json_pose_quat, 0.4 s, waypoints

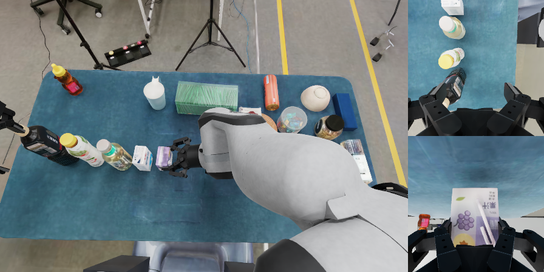R 435 80 93, 2 87 -49, -100 1 -1, 55. L 358 376 365, -1 0 -100, -100 1 1, 85. Camera 230 -57 839, 37 1 -93, 6 -100 1
{"right": {"position": [0.435, 0.080, 0.093], "rotation": [0.360, -0.608, 0.614, 0.350], "gripper": 0.055}, "left": {"position": [0.358, 0.376, 0.365], "rotation": [0.001, 0.704, -0.710, -0.003], "gripper": 0.085}}

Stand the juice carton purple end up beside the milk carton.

{"right": {"position": [0.440, 0.083, 0.061], "rotation": [0.357, -0.609, 0.614, 0.354], "gripper": 0.015}, "left": {"rotation": [0.002, 0.704, -0.710, -0.003]}}
